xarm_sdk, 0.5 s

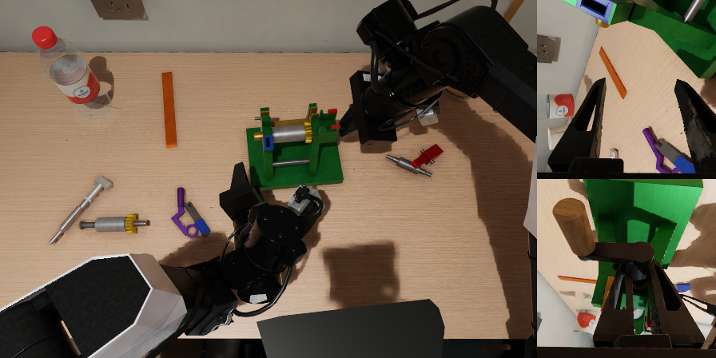R 396 -102 117, 13 36 -92, -99 1 -13, 12. L 331 61 98, 91 0 -41, -38 -36 -85, 53. Camera 100 56 683, 37 -4 -93, -12 -99 0
right.set_servo_cartesian([396.2, -102.2, 117.2, -171.9, 20.9, -87.9])
right.set_gripper_position(107)
left.set_servo_cartesian([331.3, 61.0, 97.9, -115.9, -19.1, -80.9])
left.set_gripper_position(481)

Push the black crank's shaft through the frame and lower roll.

right.set_servo_cartesian([396.0, -99.4, 118.1, -171.7, 21.6, -87.4])
right.set_gripper_position(0)
left.set_servo_cartesian([336.0, 96.2, 98.2, -130.5, -27.8, -60.3])
left.set_gripper_position(513)
